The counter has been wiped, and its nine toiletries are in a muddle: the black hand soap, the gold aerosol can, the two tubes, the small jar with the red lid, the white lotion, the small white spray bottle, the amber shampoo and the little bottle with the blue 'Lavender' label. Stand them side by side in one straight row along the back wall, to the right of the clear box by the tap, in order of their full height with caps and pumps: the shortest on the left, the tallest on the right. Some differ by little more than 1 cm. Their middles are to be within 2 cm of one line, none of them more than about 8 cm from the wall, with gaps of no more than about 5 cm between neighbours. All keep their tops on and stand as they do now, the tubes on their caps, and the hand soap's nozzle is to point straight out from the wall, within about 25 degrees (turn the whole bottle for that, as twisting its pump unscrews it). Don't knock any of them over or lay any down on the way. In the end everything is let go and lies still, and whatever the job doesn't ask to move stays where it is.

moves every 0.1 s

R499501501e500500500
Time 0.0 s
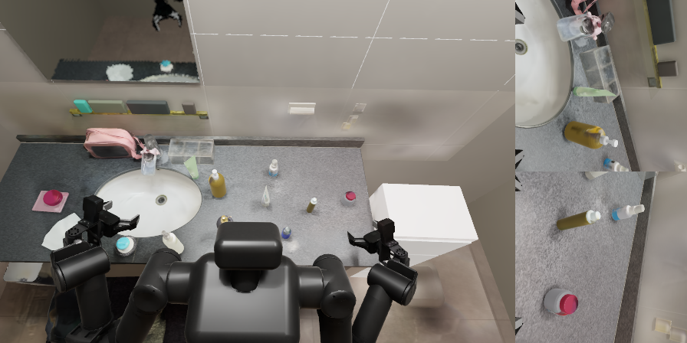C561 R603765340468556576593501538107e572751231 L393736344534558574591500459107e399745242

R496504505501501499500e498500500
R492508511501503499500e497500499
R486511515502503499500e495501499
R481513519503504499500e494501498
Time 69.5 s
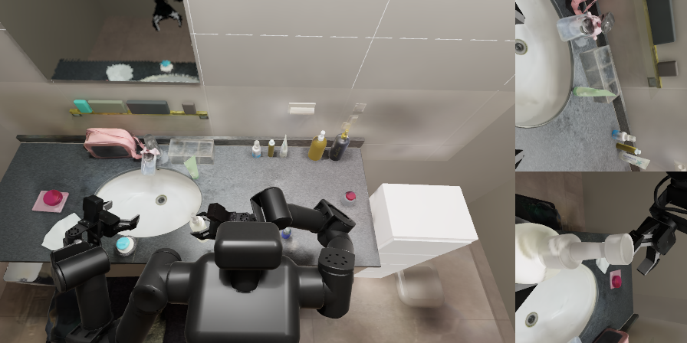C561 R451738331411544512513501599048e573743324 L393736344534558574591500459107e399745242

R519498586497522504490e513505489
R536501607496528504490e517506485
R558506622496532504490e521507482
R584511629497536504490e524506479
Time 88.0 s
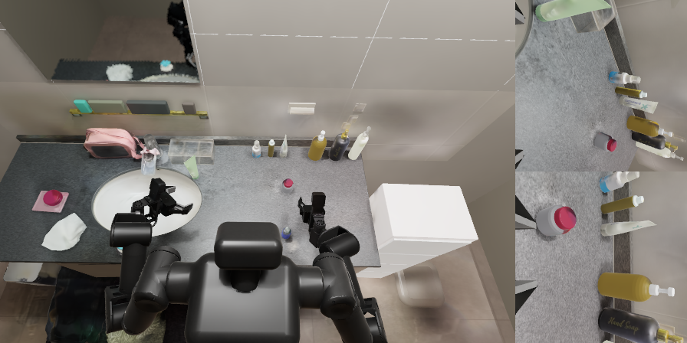C561 R560775371500554584600500500052e586754247 L439766370565553555570487430107e406757261

L575527509500515498500e511510519
L577525502500515499500e511509519
L578523496501515500500e511508518
L578521491501516500500e511507518
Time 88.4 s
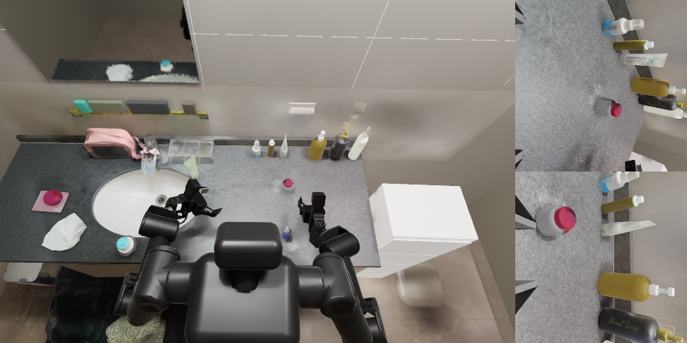C561 R560775371500554584600500500052e586754247 L466775370574552543556488418107e410760267

L577520485501516500500e511506518
L573518480502516501500e510505516
L569517475503516502500e510505515
L564516472503515502500e509504514
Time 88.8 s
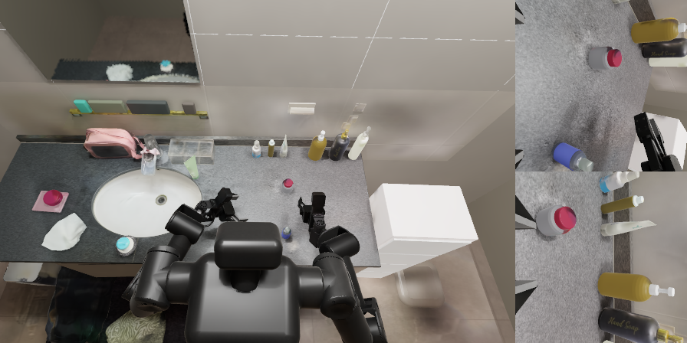C561 R560775371500554584600500500052e586754247 L498784361581553526535492407107e414763274

L558515469503515501500e508503512
L551513468503514501500e507503511
L544512468503512502500e506502510
L538510470503511502500e506502509
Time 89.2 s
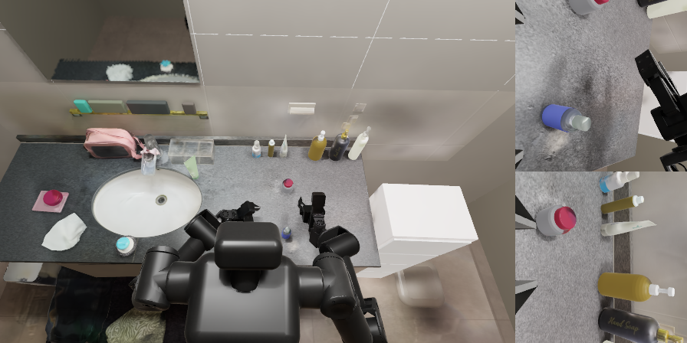C561 R560775371500554584600500500052e586754247 L518789349583554513517497402107e417764278

L531509474502509501500e505501508
L523507479502507501500e504501506
L516505484502506501500e503501504
L510502491501503500500e502500503
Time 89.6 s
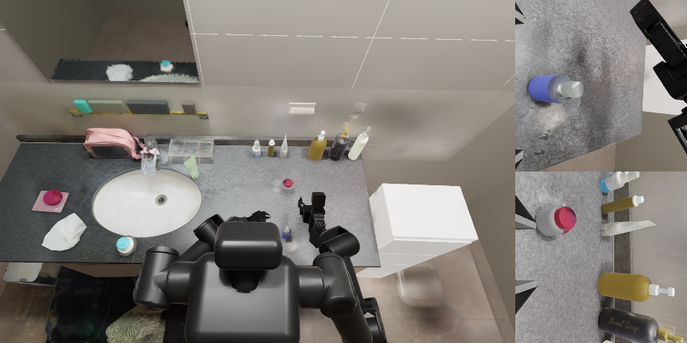C561 R560775371500554584600500500052e586754247 L526792341584554507508500400107e418764280

L504501496e501500502
hold
hold
hold
hold
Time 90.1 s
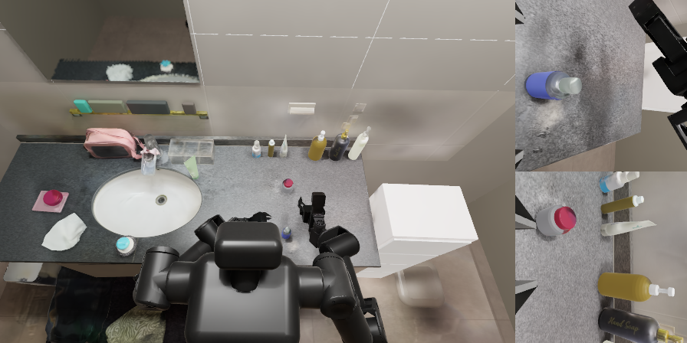C561 R560775371500554584600500500052e586754247 L527792340584554506508500400107e418764280

L504503501500500500460
L509505501500500500460
L511506502500500500460
L511505502500500500473
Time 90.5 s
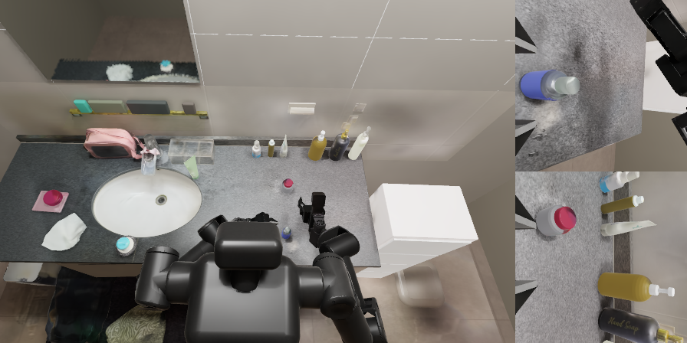C561 R560775371500554584600500500052e586754247 L530794340584554506508500400062e421765281

L511506502500500500486
L512506502500501500494
L511506502
L511505502
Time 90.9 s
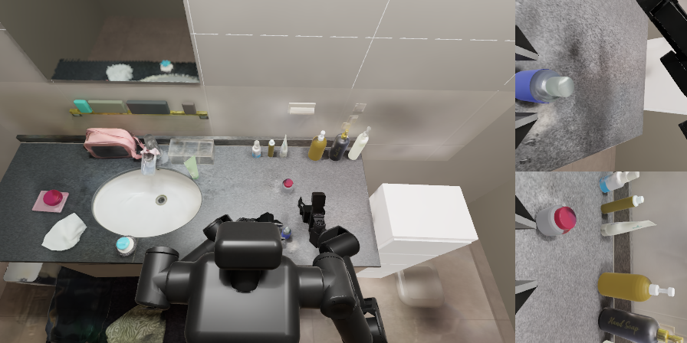C561 R560775371500554584600500500052e586754247 L534796341584555506507499400052e424766283

L511506502
L511506501
L511507501e504500508
L511506501e503499510
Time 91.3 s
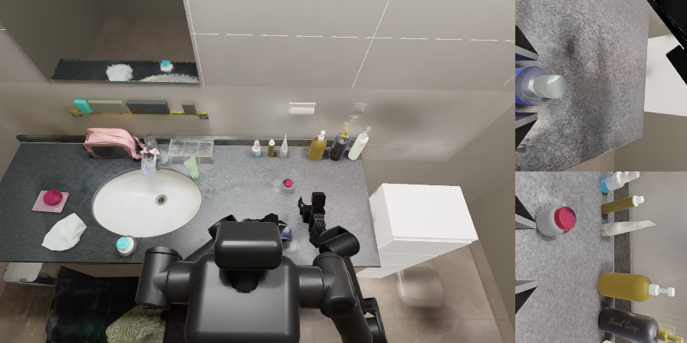C561 R560775371500554584600500500052e586754247 L539799341584554506507499400052e427766285

L505504501
L505503501
L507504501
L507503501500500500492
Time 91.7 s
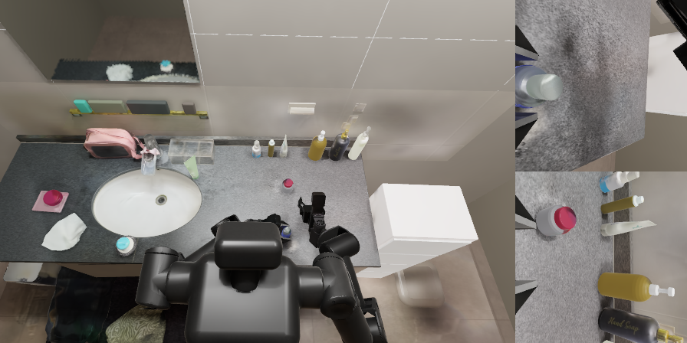C561 R560775371500554584600500500052e586754247 L541801341584555505507499400051e428766286

L505502501500500500492
L503500501501499500473e497498508
L501500501501499500477e495498508
L499500500500501501485
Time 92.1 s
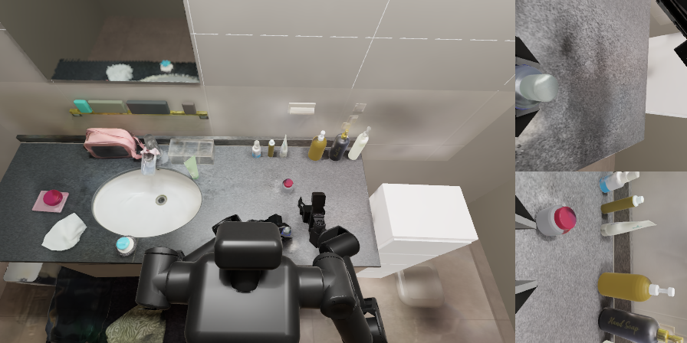C561 R560775371500554584600500500052e586754247 L542801341584554507508500400035e428766288

L500500500500501500488
L500496500500500500488
L499492501500500500488
L498484501
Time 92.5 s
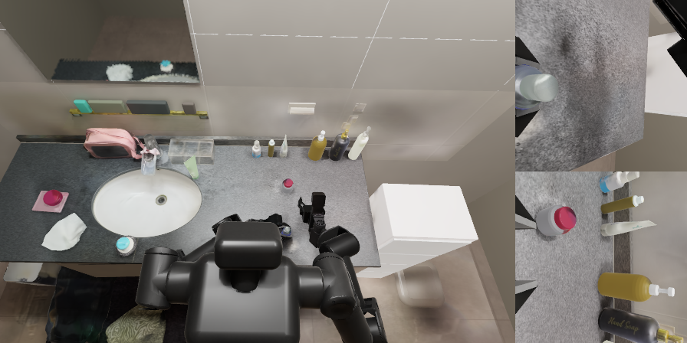C561 R560775371500554584600500500052e586754247 L542800341583555506507500400035e428766289

L496481500
L497483501e492497508
L498488501e493497509
L498494501
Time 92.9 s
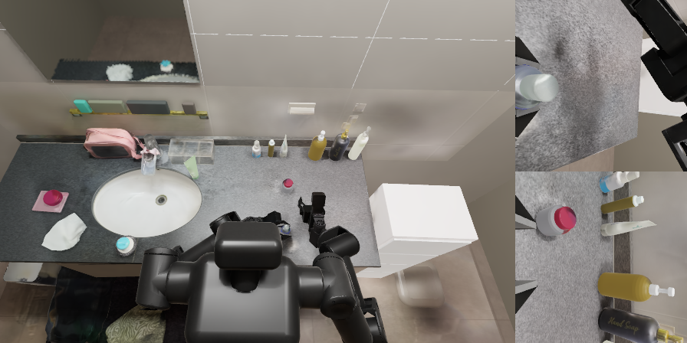C561 R560775371500554584600500500052e586754247 L541794342584555506507500400035e425765291

L500497499
hold
hold
L499500510501497500490e501500503
L493502540502490501490e505499510
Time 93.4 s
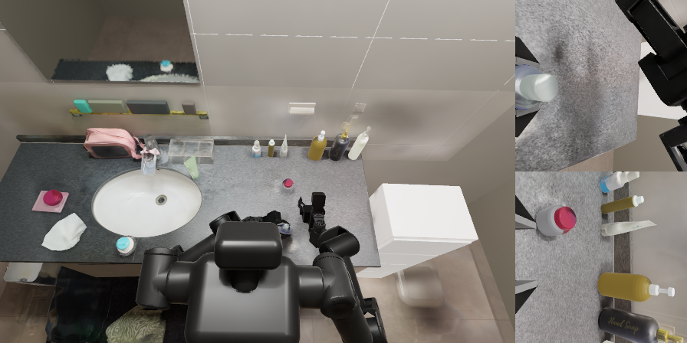C561 R560775371500554584600500500051e586754247 L540794345583555509511501401035e426764292

L483505579503480501490e510498518
L470503612505471501490e514496526
L454500628505465501490e516493531
L440495633504461500490e517490535
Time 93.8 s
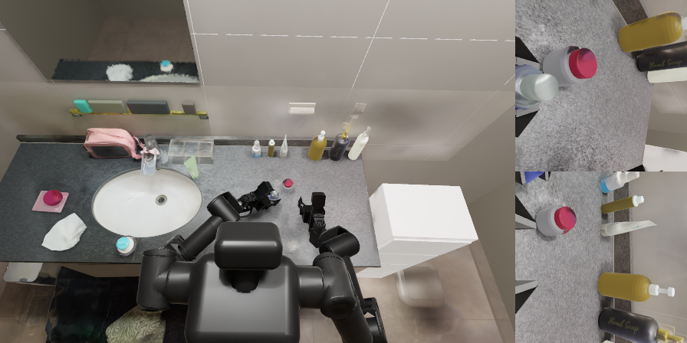C561 R560775371500554584600500500051e586754247 L526796390570554547552507415035e431763302

L428492626502460499490e518488536
L424491610500461497490e518486534
L426493588498464496490e516485531
L436497565497470496490e514486526
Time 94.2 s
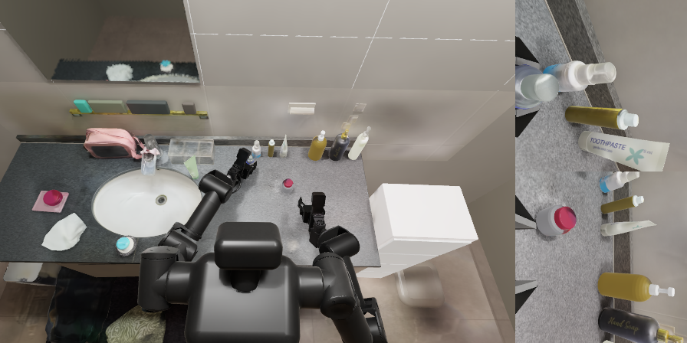C561 R560775371500554584600500500051e586754247 L499794429540553574586505450035e438758314

L452499543497478496490e511488519
L473500523497487497490e507492512
L490499509499495499490e503496506
L499498503
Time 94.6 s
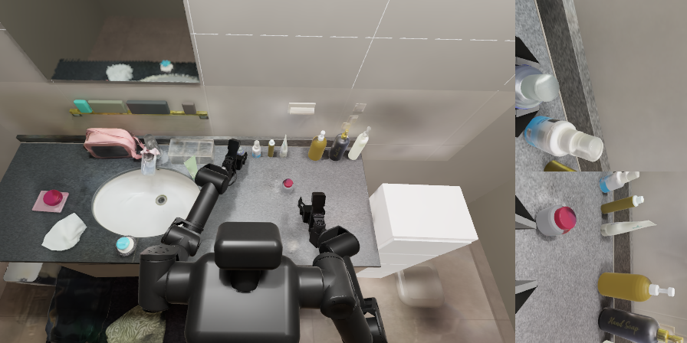C561 R560775371500554584600500500051e586754247 L486794440526555580595500469035e441755319

hold
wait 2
L501502504
L503505508
L504506509
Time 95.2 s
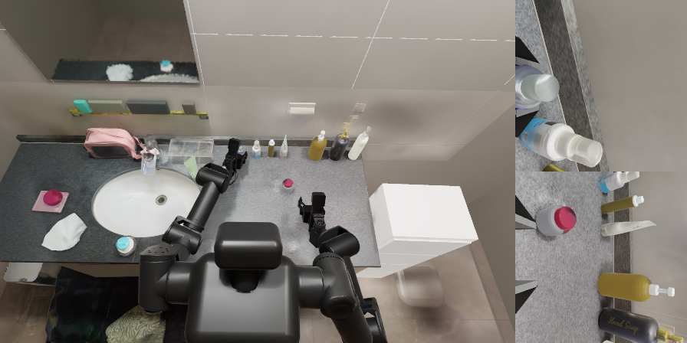C561 R560775371500554584600500500051e586754247 L486795443525554580595500470035e441753321

L504505509e495490514
L503505509e492488515
L499506510
L502507509
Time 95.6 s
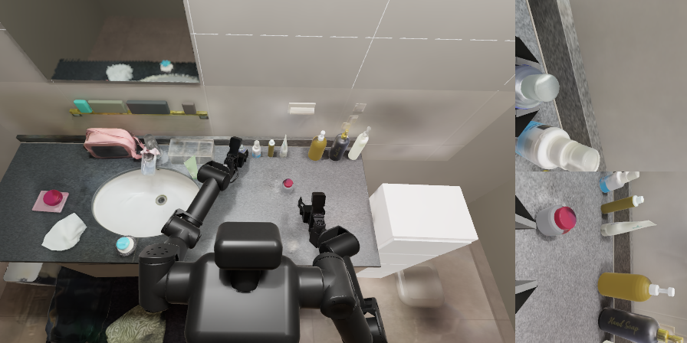C561 R560775371500554584600500500051e586754247 L487798446525554580595500470035e441750325

L504507509
L504507508e502489512
L502507506e500489512
L498506504
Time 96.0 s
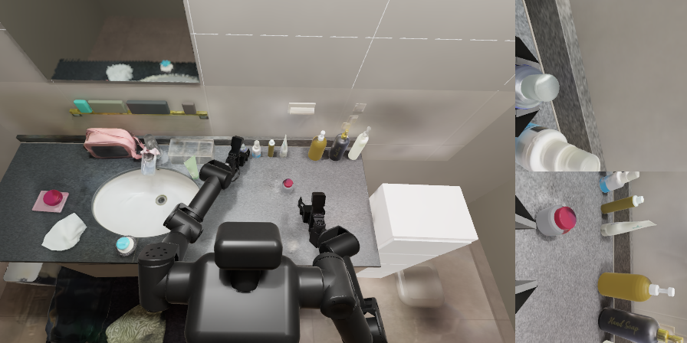C561 R560775371500554584600500500051e586754247 L489801449526554580595500469035e442746329

L499505502
L501502501500500500514
L501501501
L501500501500500500514e494495505
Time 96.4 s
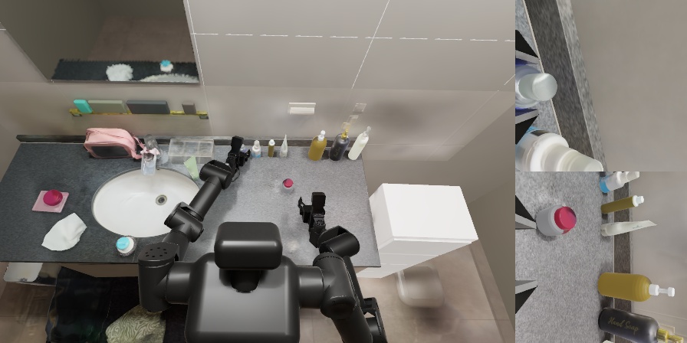C561 R560775371500554584600500500051e586754247 L488801450525554580595500470045e443746330

L501500500499500500506e492495505
L497498497
L497497493
L495494486
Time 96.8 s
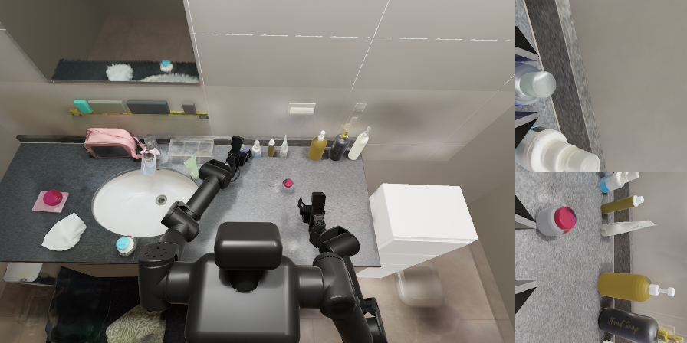C561 R560775371500554584600500500051e586754247 L488800448525555580595500470051e438746329

L493491481
L494488477e468508487
L494488475e468505487
L497492480500502501519
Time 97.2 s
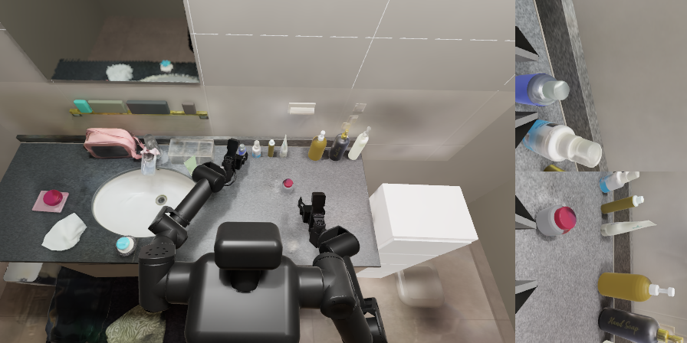C561 R560775371500554584600500500051e586754247 L485794441525554580596500471051e429749325

L500497486500501500519
L501501492499500500513
L501504495
L501504497
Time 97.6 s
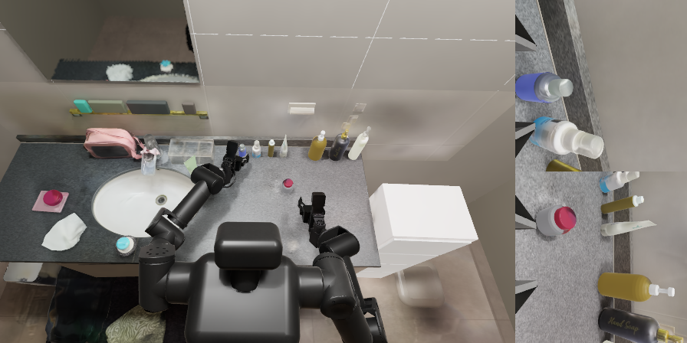C561 R560775371500554584600500500051e586754247 L485793438525554580595501470070e426750323

L501504497
L501504497
L501502498
hold
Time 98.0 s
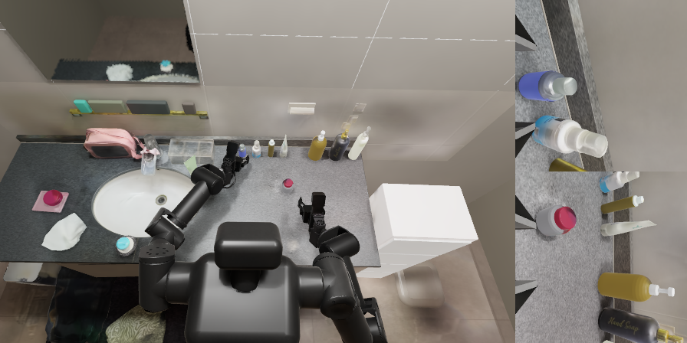C561 R560775371500554584600500500051e586754247 L485793437525555580595500470070e426750323

hold
hold
L512500492500503500500e500501498
L544502470500510501500e503506494
L580505439500518501500e506511488
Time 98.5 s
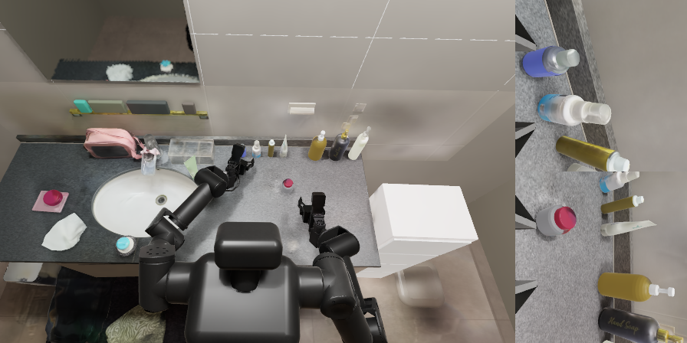C561 R560775371500554584600500500051e586754247 L496793430532554578592502461070e426751321

L602505411499523500500e509514483
L601502397499524499500e509515482
L583498403499522498500e508512483
L551498432499515499500e505508488
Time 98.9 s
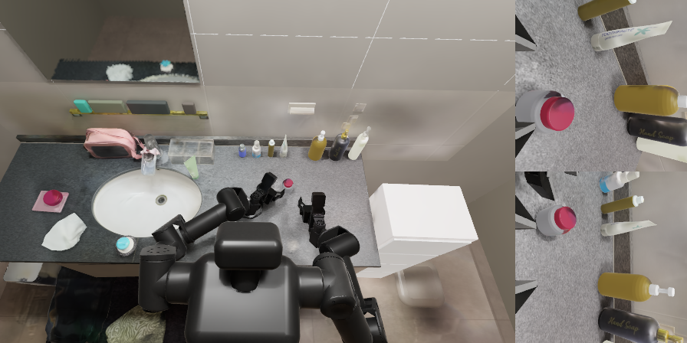C561 R560775371500554584600500500051e586754247 L531793393554555564576500436070e429756316

L520499471499506500500e502504495
L504500494
hold
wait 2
L503503503
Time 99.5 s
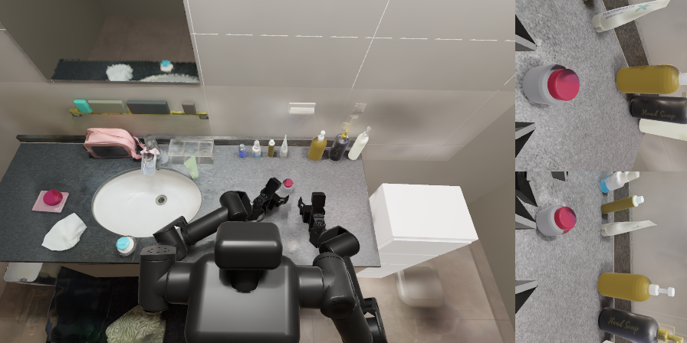C561 R560775371500554584600500500051e586754247 L534793389556555562574500433070e430756315

L506506506
L506507508
L506506509
L506506509
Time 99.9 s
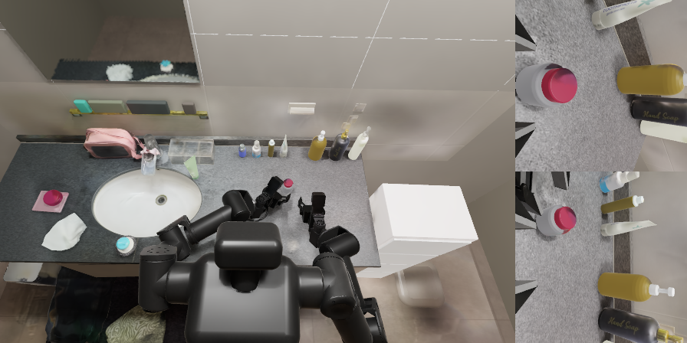C561 R560775371500554584600500500051e586754247 L537796392556555562575500433070e433756316

L506506509
L506507509e505494510
L506507509e505493511
L506506509
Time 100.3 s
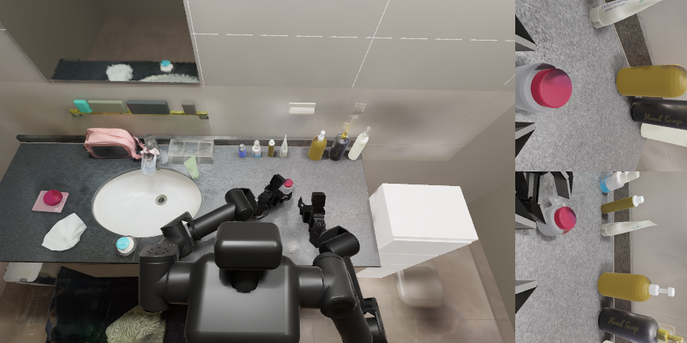C561 R560775371500554584600500500051e586754247 L539798396556555562575500433070e436754319

L508507507
L508507508
L507507508
L506506508
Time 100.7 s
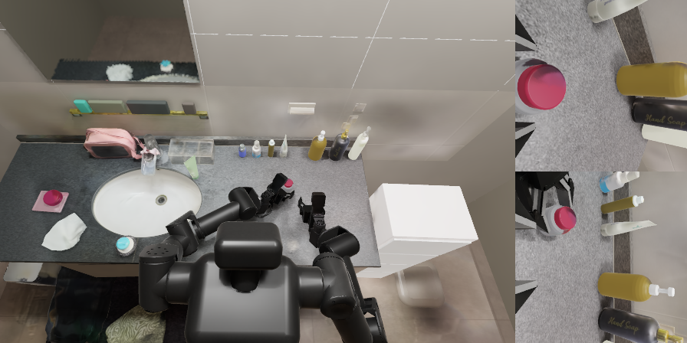C561 R560775371500554584600500500051e586754247 L542801399556555562575500433070e440753321

L506506507e507493509
L504504505e503493509
L503503505
L504504505
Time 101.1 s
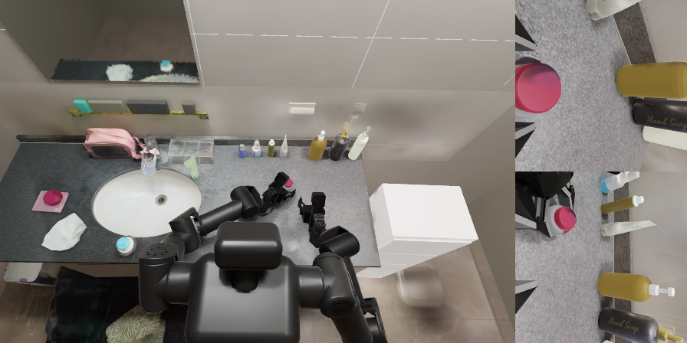C561 R560775371500554584600500500051e586754247 L543803400556555562575500433070e442752323

L504503503
L502502503501500500493
L502501503501500500493
L501502501500500500473e499494507
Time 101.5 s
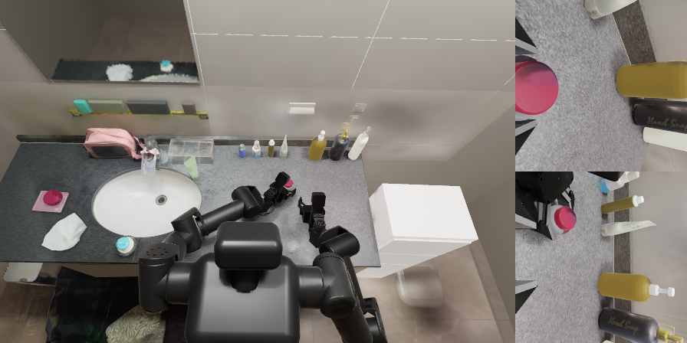C561 R560775371500554584600500500051e586754247 L545804402556555562575499434060e444751323

L501501501500500500477e498494508
L499501502501501501485
L498500501500500501486
L497498499500500500486
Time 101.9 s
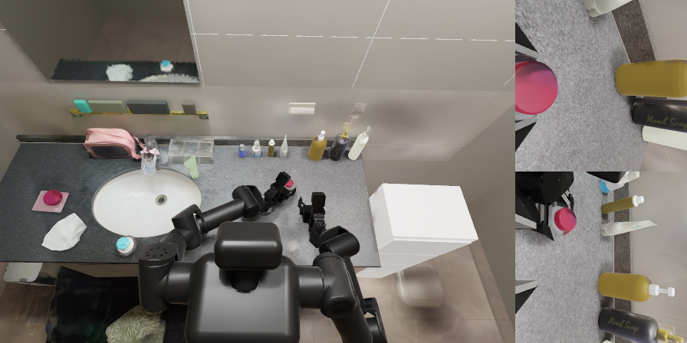C561 R560775371500554584600500500051e586754247 L545803402556555562574500433056e443750325

L496495498
L494490494
L493487490e483497504
L494489492e485496504
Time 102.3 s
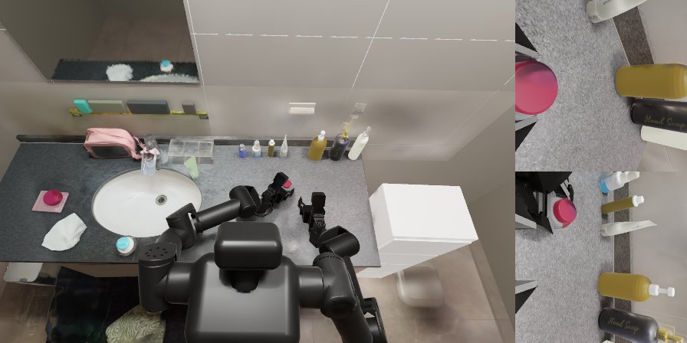C561 R560775371500554584600500500051e586754247 L542800399556555562575499434056e439750326

L496491495
L499495497
L500498499
hold
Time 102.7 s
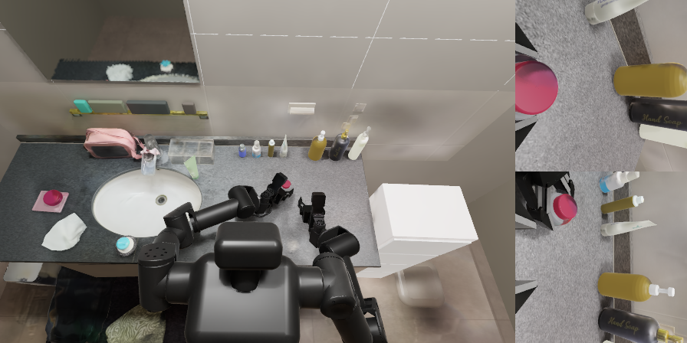C561 R560775371500554584600500500051e586754247 L541799398556555562575500433056e435749326

hold
L482498515500493500490e494499500
L433495552500477500490e480499499
L373490585500460500490e465497496
L407493558500472500490e475498497
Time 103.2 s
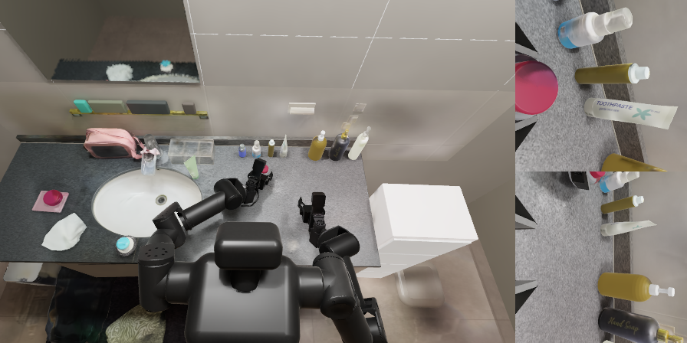C561 R560775371500554584600500500051e586754247 L510796420531555578593500463056e428748325

L395491548500471500490e473496495
L372487545500463499490e469495493
L402490534501474500490e476495496
L453495513500488499490e489498497
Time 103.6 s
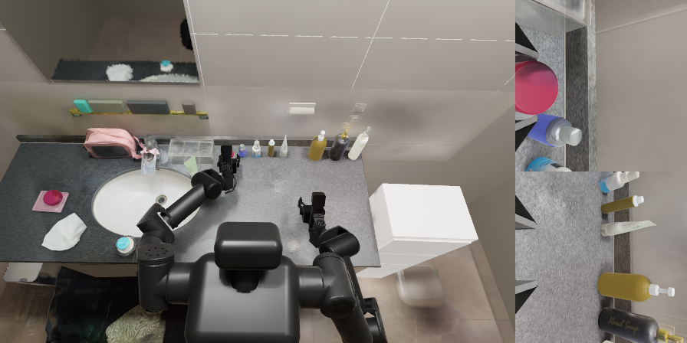C561 R560775371500554584600500500051e586754247 L472793434500555584600500500056e418747324

L481499504499495499490e496500498
L488498503
hold
hold
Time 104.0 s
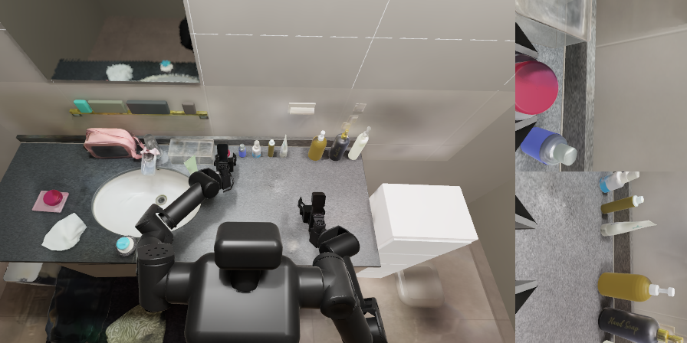C561 R560775371500554584600500500051e586754247 L468792435497555584600500504056e417747323

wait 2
L500503505
L500506509
L499505512
L500505512
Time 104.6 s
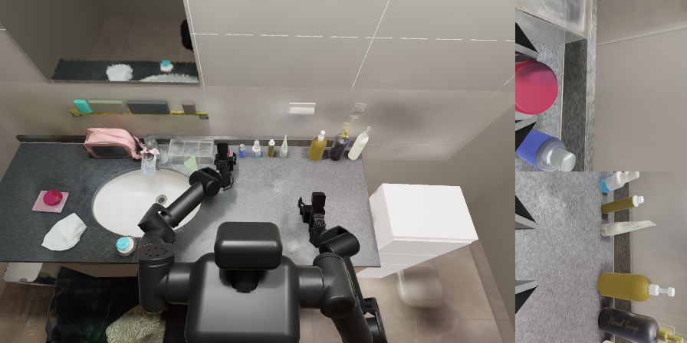C561 R560775371500554584600500500051e586754247 L468795438497555583600499504056e420746325

L500505513
L500506512
L499505512
L499506512
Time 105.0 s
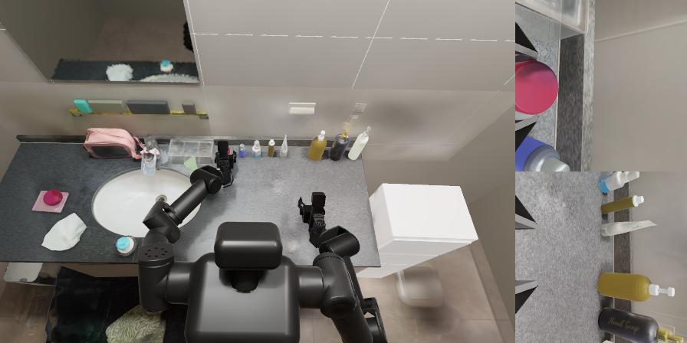C561 R560775371500554584600500500051e586754247 L467798443497555583600499504056e424745327

L500505513
L500506512
L500506512
L500507512
